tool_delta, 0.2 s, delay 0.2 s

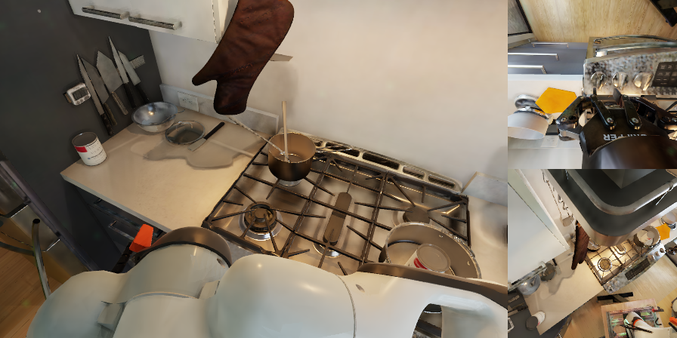R 411 689 107, 15 94 31, -89 -1 46, 44. Camera 788, 0 70 71, 100 1 0

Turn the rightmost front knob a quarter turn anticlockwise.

R510496516501499500499
